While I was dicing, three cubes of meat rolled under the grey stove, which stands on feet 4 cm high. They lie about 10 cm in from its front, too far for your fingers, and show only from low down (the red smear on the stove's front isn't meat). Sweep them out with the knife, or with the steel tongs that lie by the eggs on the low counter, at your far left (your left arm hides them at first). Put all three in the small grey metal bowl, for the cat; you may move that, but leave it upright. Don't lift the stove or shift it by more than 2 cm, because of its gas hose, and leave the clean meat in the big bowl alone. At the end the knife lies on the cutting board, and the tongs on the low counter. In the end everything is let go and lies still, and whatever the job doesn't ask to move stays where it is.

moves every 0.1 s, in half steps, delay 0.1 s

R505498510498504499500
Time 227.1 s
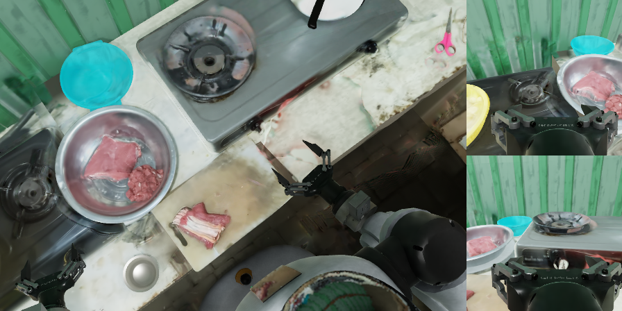C574 R531772330436527572575500566102e636717214 L395770271470558576594501535102e454723131

R511494521495506497500
R524484548489514495495e517510529
R534478571485520493495e518524539
R538466587485522490491
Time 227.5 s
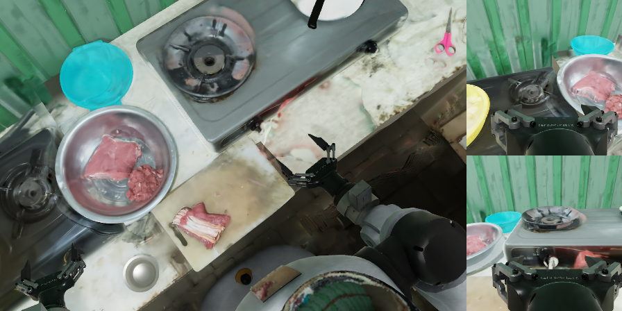C574 R537771338445536575581503558099e635722218 L395770271470558576594501535102e454723131

R544462600483528489494
R547454607484530488492
R546452608483530489494e493596628
R546452608485530490491e563534713
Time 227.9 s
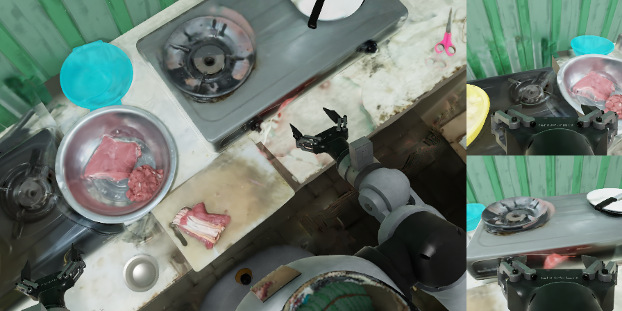C574 R548767358467554577593505537089e634735236 L395770271470558576594501535102e454723131

R543454609485526486494
R542470611481528486491e545472745
R541470620482532487494e499484725
R527478620485536490491e467490701
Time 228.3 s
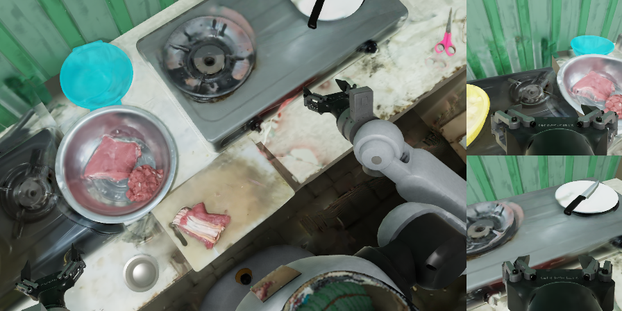C574 R556762376486567573599502517079e640737275 L395770271470558576594501535102e454723131

R507484613489534495493
R494500600487534499490
R490502602487536502493e480382669
R497504604487536499490e485338665
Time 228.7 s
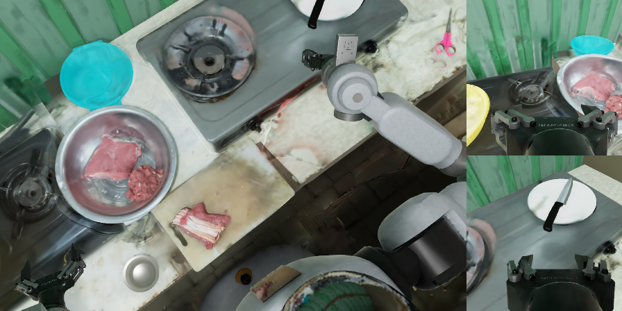C574 R553762396503576565600503491068e631729310 L395770271470558576594501535102e454723131

R515500608490538494493
R509500600490536496491
R505498590490532496494e437418583
R503496563494522499495
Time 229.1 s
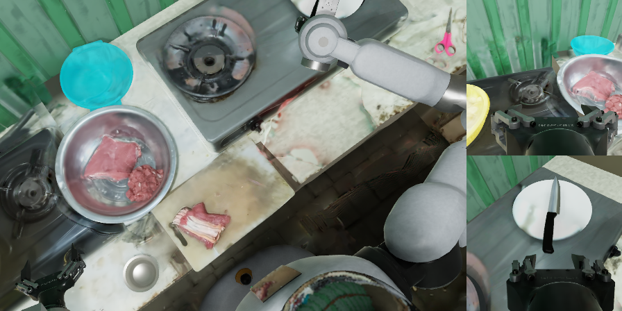C574 R554764414520581555594499467058e624708332 L395770271470558576594501535102e454723131

R501496540498514499500
R499502516498506499500
R500500504
hold
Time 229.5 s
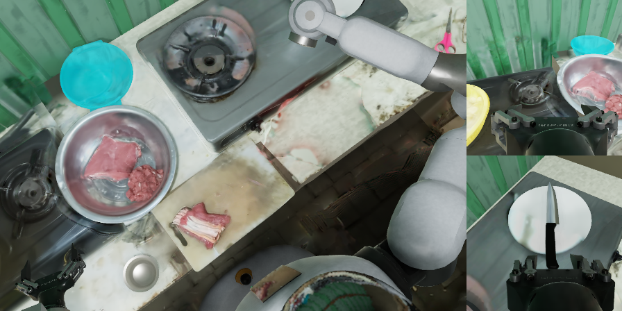C574 R554763419523581553592499462056e619703338 L395770271470558576594501535102e454723131

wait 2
R502508501
R502514504
R501528510500500500495
R500538514500502500495e494494506
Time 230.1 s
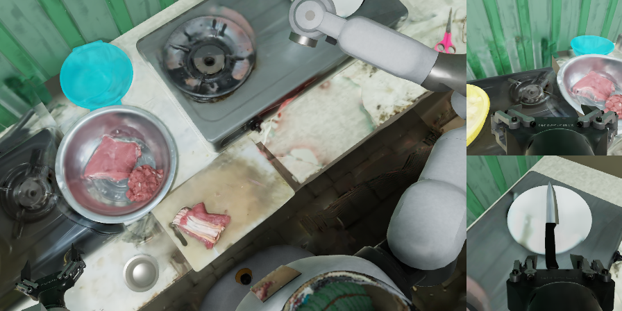C574 R554765420523581554592499462055e618703338 L395770271470558576594501535102e454723131

R503542514498502499495e493492507
R504538517
R502532513500500500495
R502528508500500500495
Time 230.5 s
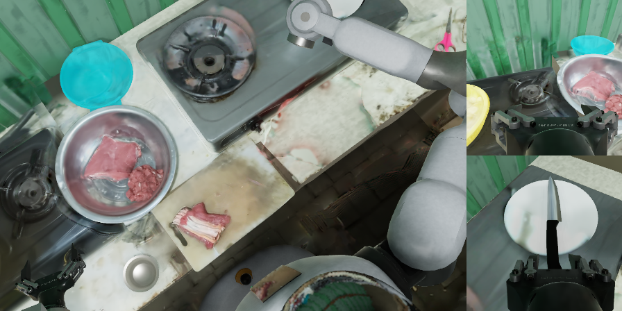C574 R555773423524581553592498461049e617703339 L395770271470558576594501535102e454723131

R501518506500500500460
R498512503500500500460
R499506502500500500465e500488504
R498504499499500502477e501486503
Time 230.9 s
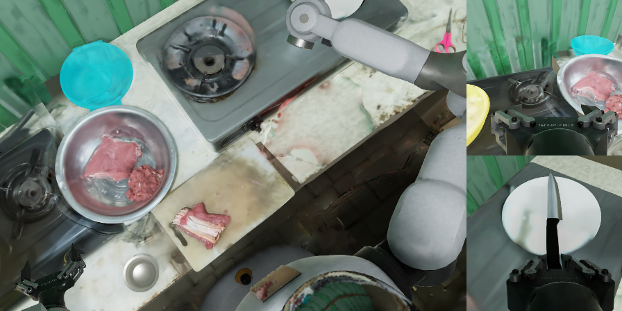C574 R555775424524581553592499461024e616703339 L395770271470558576594501535102e454723131

R501504498500500500477
R501504498500500500476
R501504498
R501504498
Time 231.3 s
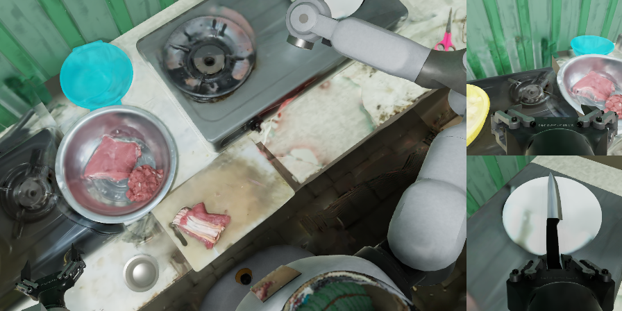C574 R555775424523581553592499461024e616702339 L395770271470558576594501535102e454723131

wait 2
R499496497
R501486498
R507470493
R514454490
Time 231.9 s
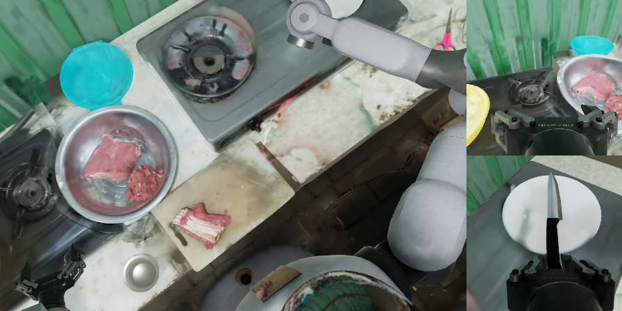C574 R555774422524582552592498462024e619700338 L395770271470558576594501535102e454723131

R533450469503496502490
R553456446503492502490e578456454
R581474419503490499490
R591486403503486499490
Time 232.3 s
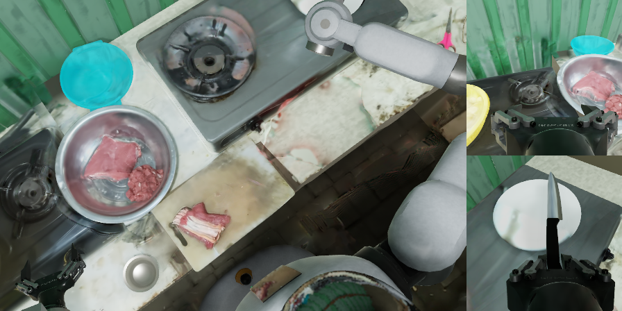C574 R566767412520582554594499466024e632692329 L395770271470558576594501535102e454723131

R598496391501486498490
R599496390501488498490
R595500389501488498490
R592504390501488498490
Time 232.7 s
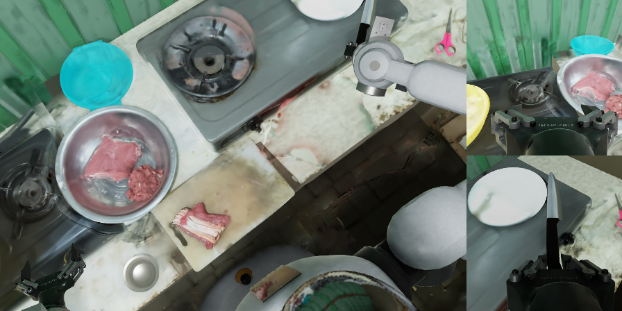C574 R586767390515582556597499475024e649677306 L395770271470558576594501535102e454723131

R584512385500488500490e534382377
R578518382500488500490e510374389
R570530383500488496490
R561540387499490497490
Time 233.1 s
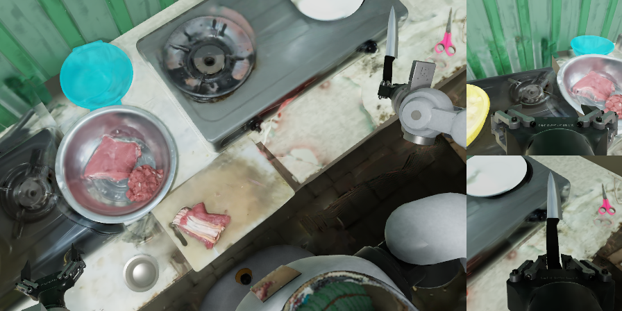C574 R602772367510581558599499485024e655657286 L395770271470558576594501535102e454723131

R535558402498490499490
R522570419498490499490
R495588436497488501490e490518569
R486598451498488499490e493550595
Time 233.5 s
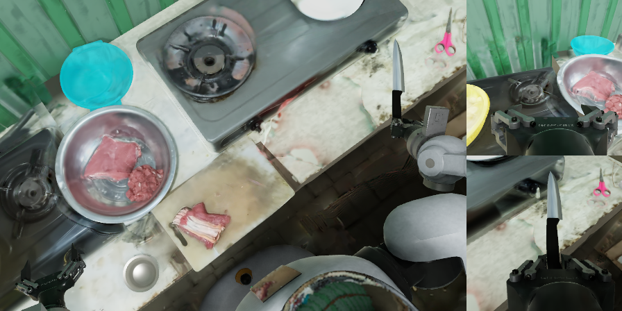C574 R606785351506581559600499492024e653652286 L395770271470558576594501535102e454723131

R479594458497488501490
R483584466497490501490
R490556482500494500490
R493534489500496500490
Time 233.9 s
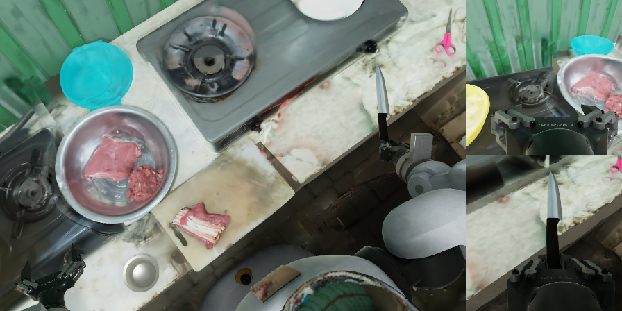C574 R603802343501582557600499499024e652662299 L395770271470558576594501535102e454723131

R496512500
R496502502
R496498507
R496498507
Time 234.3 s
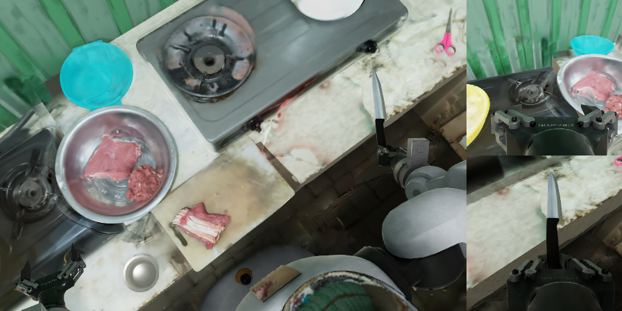C574 R603804343501582557600499500024e651665302 L395770271470558576594501535102e454723131

R496496507
R496496507
R497496505
R497498505
R498498503
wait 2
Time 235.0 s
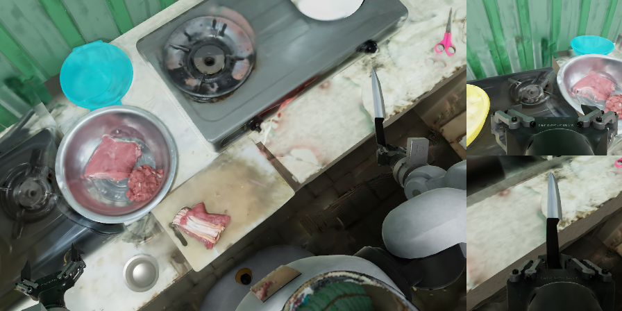C574 R602804343501582558600499500024e651665302 L395770271470558576594501535102e454723131

hold
R500504507
R500508514500498500490
R500516531500494500490
R502522546498492499490
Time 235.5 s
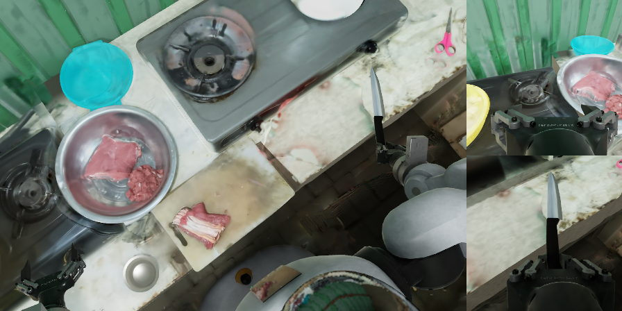C574 R602805346499582558600499502024e651666303 L395770271470558576594501535102e454723131

R507524568498488499490
R509522584500484500490
R518514600503478499490
R522508608503476499490
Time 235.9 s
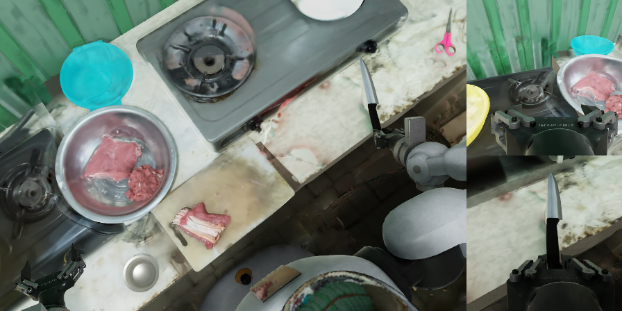C574 R602810361491583556599500516024e651669304 L395770271470558576594501535102e454723131

R526504613504474498490
R524502616504474498490
R517502612501476498490
R511502611503476499490
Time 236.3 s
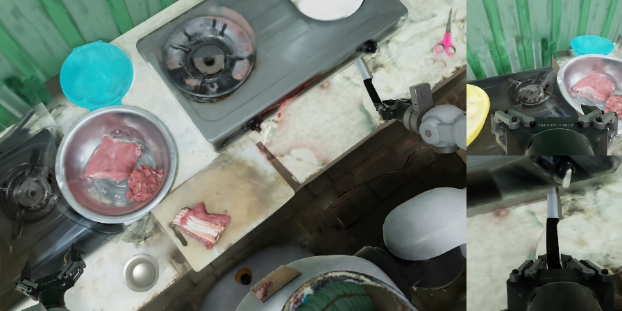C574 R605811382480582553594500535024e650673306 L395770271470558576594501535102e454723131

R500502606503476499490
R496502601501478498490
R489500582504474498490
R488500565506472499490
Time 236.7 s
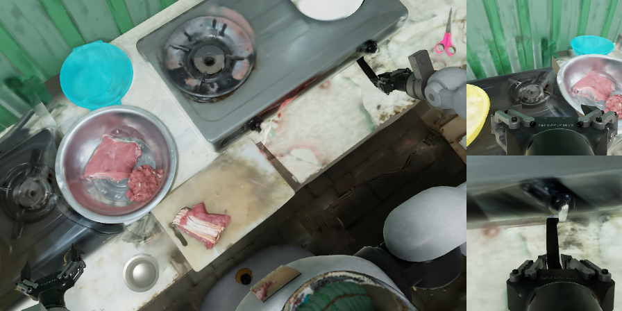C574 R603811401470582549584498553024e648680311 L395770271470558576594501535102e454723131

R488504528504466498490
R485502505505462496490
R482502487506460494490
R478502482508458495490
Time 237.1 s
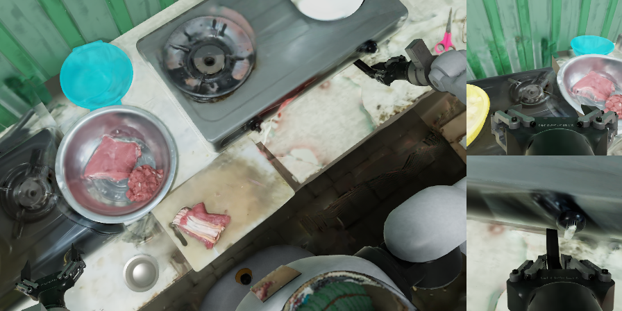C574 R598812403458581541562493578024e646684314 L395770271470558576594501535102e454723131

R470502477507464497490
R465502473504470498490
R446502469503476499490
R434500470503482499490
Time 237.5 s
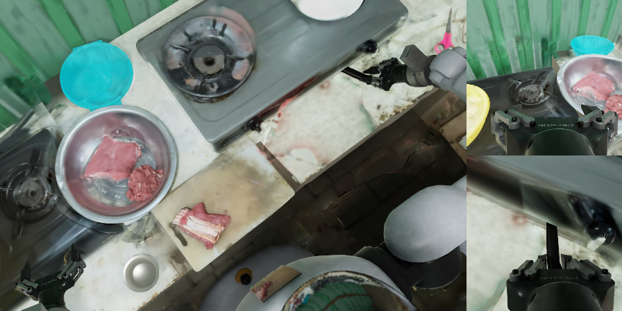C574 R592812398453581535546489588024e646685315 L395770271470558576594501535102e454723131

R430500468502484501490
R434500470502484501490
R454500476504476500490
R467500482507468500490
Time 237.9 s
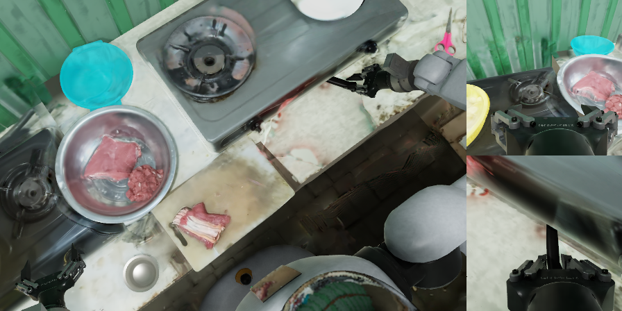C574 R579812392448580529532487594024e645686316 L395770271470558576594501535102e454723131

R490500489507462500490
R499500494507458500490
R509500501508460498490
R507500500508458498490
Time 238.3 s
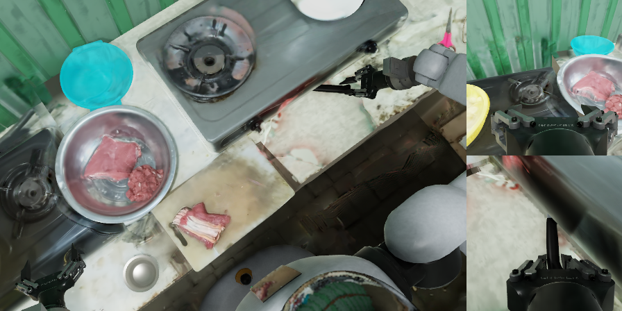C574 R578812389441579516502481598024e643689318 L395770271470558576594501535102e454723131

R509500496507460500490e491530506
R509500494504462500490e492532505
R518502476500472500490
R519502465498482499490
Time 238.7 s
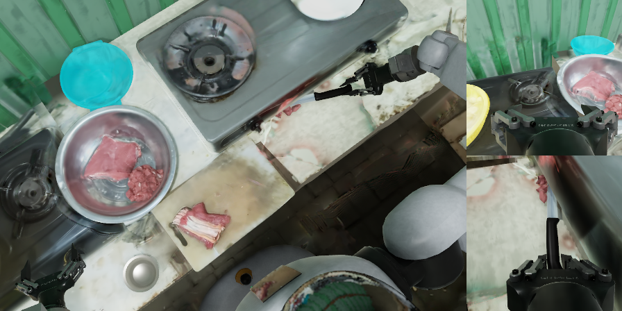C574 R579812387438579502475478594024e642692319 L395770271470558576594501535102e454723131

R523502455497490498490
R523502451495496497490
R519502462
R511500474496498500490
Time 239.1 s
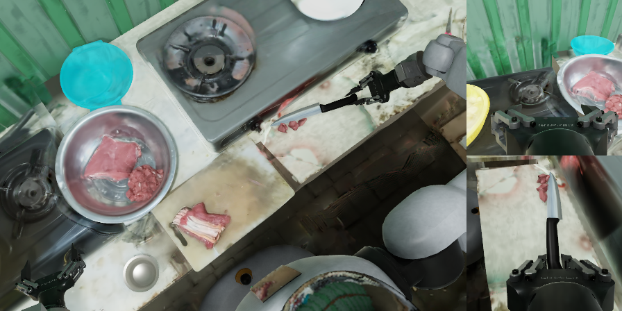C574 R583812379439580497470480593024e643691318 L395770271470558576594501535102e454723131

R506500487
R506502494
R506502499
R504502498
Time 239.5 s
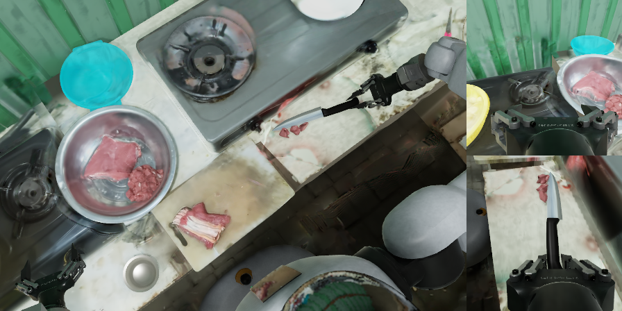C574 R583812377439579496469481593024e644690317 L395770271470558576594501535102e454723131

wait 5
R502492501
R503486502498502499490
R499470502495502497490
R494458499490502496490
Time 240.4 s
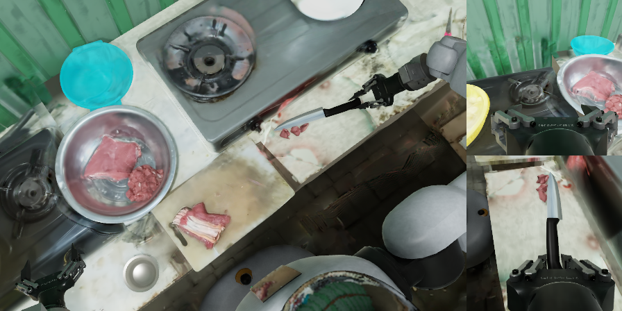C574 R584810376441580494470485594024e644688317 L395770271470558576594501535102e454723131

R474456477489504498490
R460462451488506497490
R435476412485506498490
R416486393487508499490
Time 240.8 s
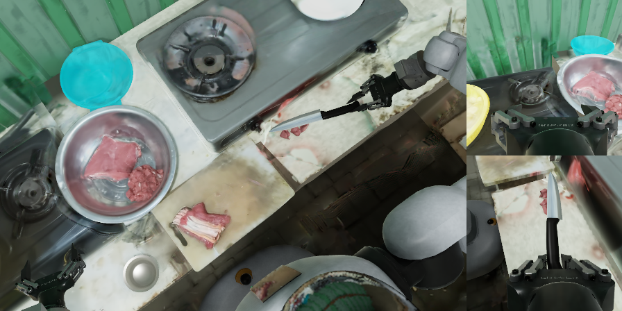C574 R577803368443581491475494597024e647683314 L395770271470558576594501535102e454723131

R405494377491510499490
R401494375494510501490
R396494372496512502490
R394498375497514501490
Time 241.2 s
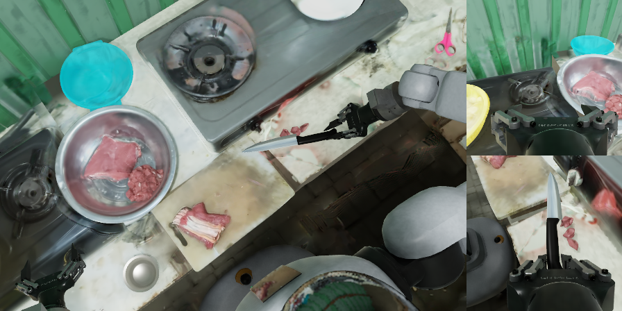C574 R558803345442582494486497599024e648678311 L395770271470558576594501535102e454723131

R393500377496512502490
R391502383496512502490
R399508397496512502490
R404512408498510503490
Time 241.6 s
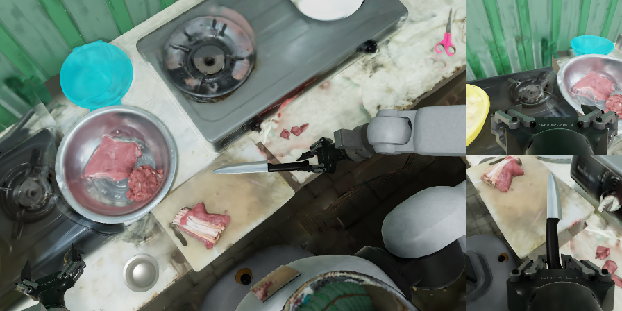C574 R538804325442582501498498600024e647682313 L395770271470558576594501535102e454723131

R429520432499506502490
R445524449
R470526477e490552505
R483522489e495538497
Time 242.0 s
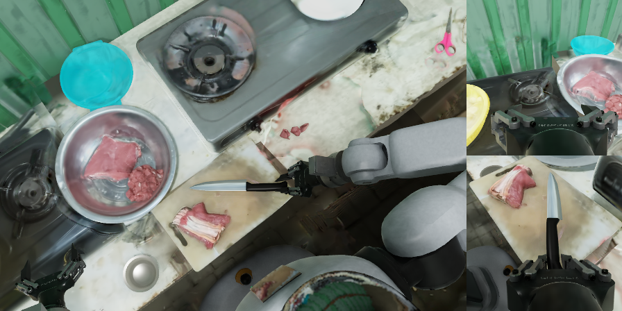C574 R527809315442581502500498600024e643692317 L395770271470558576594501535102e454723131

R496516500498502499526
R496508500500502500527
R497504501500500500522
R498502499500500500507
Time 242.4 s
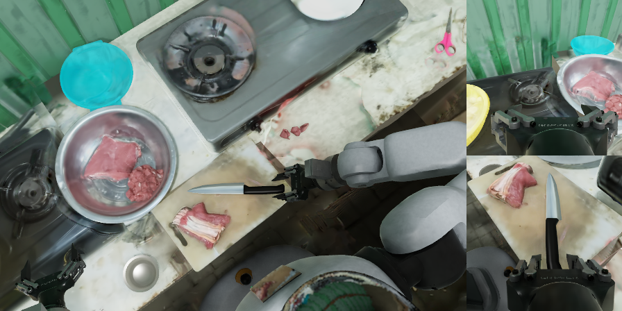C574 R527811314442582502501499600048e643696317 L395770271470558576594501535102e454723131

hold
hold
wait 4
R504492500 L507512497498504496500
R509482501 L515524495496508495500
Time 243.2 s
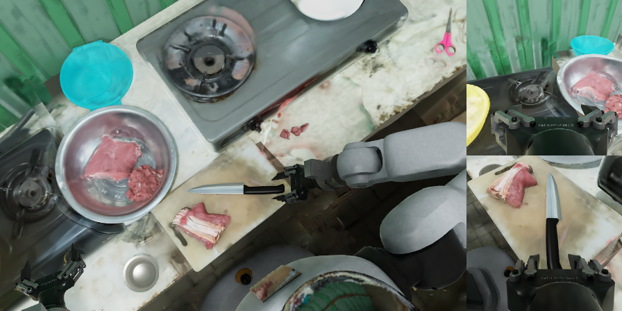C574 R527810314442582502501499600049e643694317 L396771271472558576594500534102e452720130

R525466513500498500500 L527556486490518489486e450438493
R537454523500494500500 L544582483486528484486e427420497
R560456559503490499500 L550608472479534480477
R574460581502486501500 L558620468477536476484
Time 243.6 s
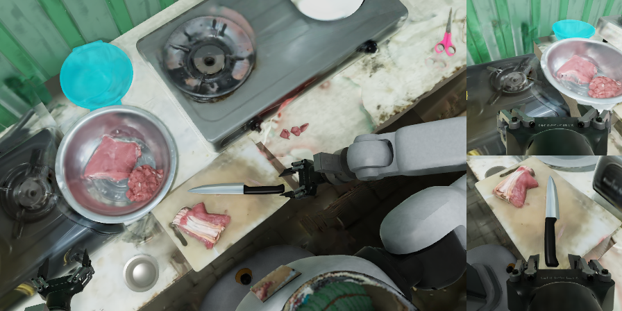C574 R534803317441581497496500600049e646685314 L406785269494567574599492515085e440711132

R585478617504486498500 L550620470479536477478
R586492634504484498500 L546618472480534478485e396458572
R576504644506482499500 L533616473479532480479e415492579
R566512647506484499500 L524614473480532483486
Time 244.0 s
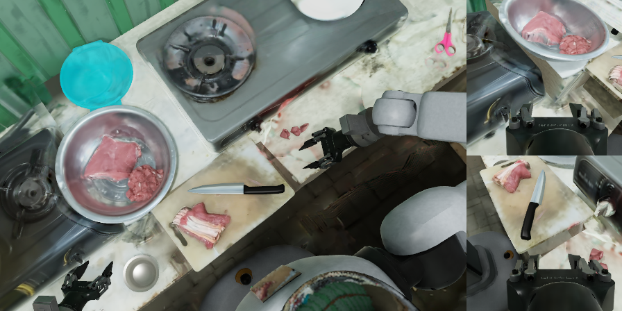C574 R550800340443581489481500598049e647680313 L418809265525575562597476490059e425707144

R544516626503486499500 L515598483484528483483
R533522610503488499500 L514586490486522484489
R516520573502494501500 L501558494491512492491
R506516546502498501500 L500538496494506494500
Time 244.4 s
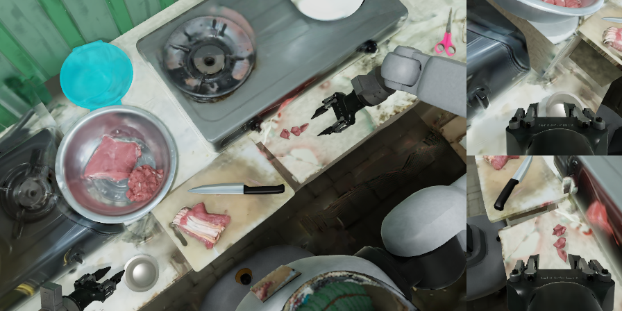C574 R557804360444582485472499596049e645688316 L422826262542576549591465477042e421719154

R502506520 L499518497
R499500509 L497506501
R500498504
hold
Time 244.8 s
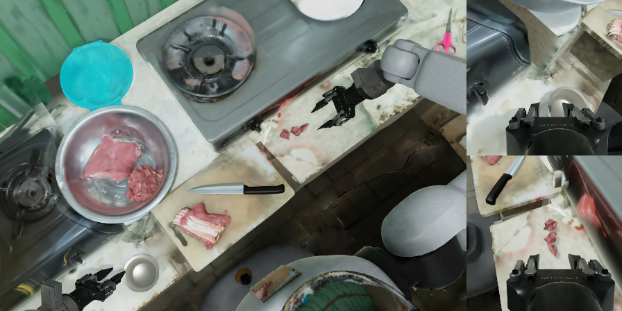C574 R557805362444582485472499596049e643691318 L421828262544576547590464476040e421722157

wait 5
L503506499
L506510501
L511518502
L511526505
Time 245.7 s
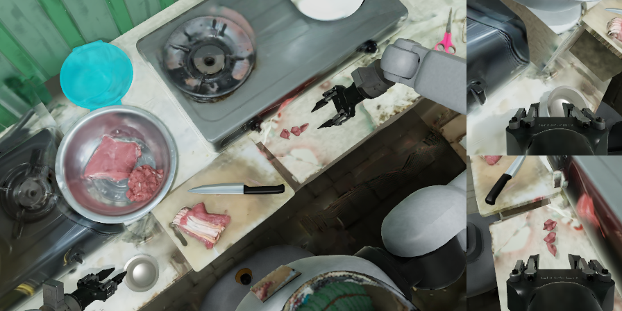C574 R557805362444581485472498596049e643691318 L423830262544576547590463476040e422724157

L512530503
L511530505
L508526505
L507522504
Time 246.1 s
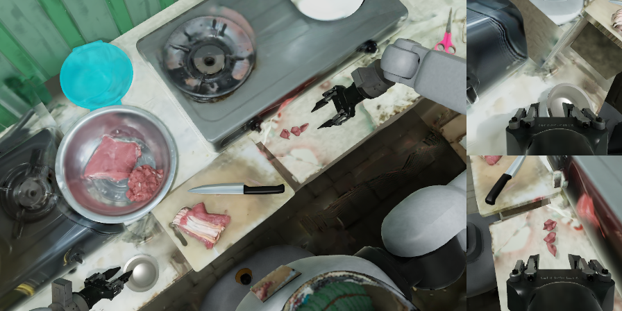C574 R557805362444581485472498596049e643691318 L426836263544576547590463476040e424728158

L503516502500500500460
L502510501500500500460
L499504502500500500472
L499500502500500500492
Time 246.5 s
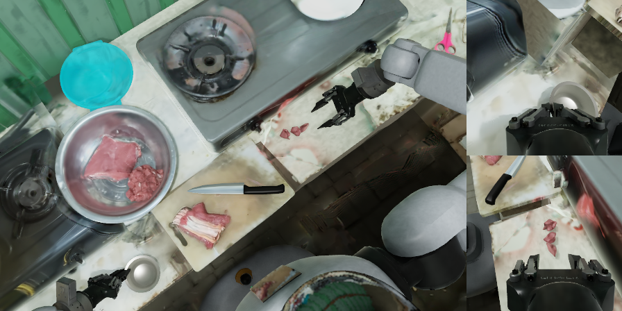C574 R557805362444581485471498596049e643691318 L426838263544576547590463476007e424729159

L500500500500500500494
L500500500500500500494
L500500500500500500494
L500492500
L500486500
L501458503
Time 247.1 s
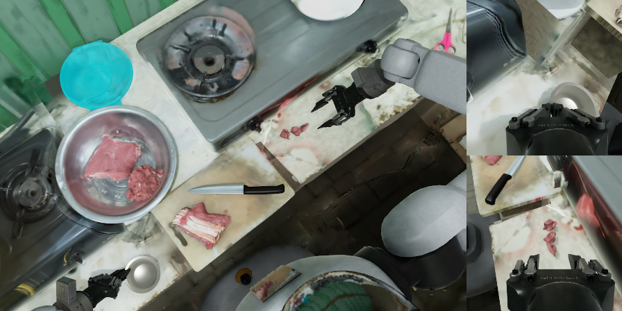C574 R557805362444581485471498596049e643691318 L427837263545576547589463476007e424727158

L502434504
L508402510
L516384512
L523372516
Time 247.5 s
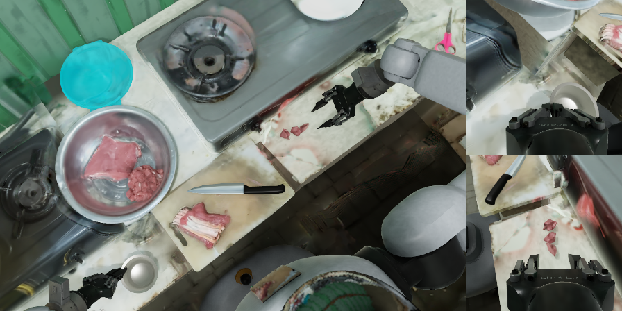C574 R557805362444581485471498596049e643691318 L427820264544577547590462477007e420717154

L527370517
L542388524e471410494
L554406534e474430505
L585440546
